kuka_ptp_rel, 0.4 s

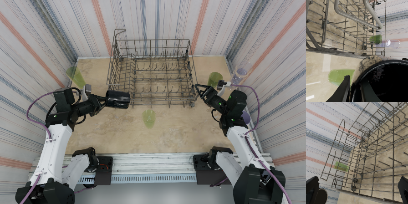R joints -8 52 23 18 -45 52, 304 -229 228, 78 60 -15, 20 -47 -86, 90. L joints 8 51 39 -31 51 -40, 254 209 223, 57 -69 -43, 7 -49 87, 13. Camera -112 -5 845, 49 0 -87, -1 -100 -1

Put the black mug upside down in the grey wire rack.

R: PTP_REL {A1 8.64, A2 -0.41, A3 1.45, A4 -0.59, A5 0.14, A6 8.35}
R: GRIP(91.0)
L: PTP_REL {A1 -5.80, A2 -0.52, A3 -5.25, A4 13.96, A5 1.55, A6 -12.48}
L: GRIP(0.0)
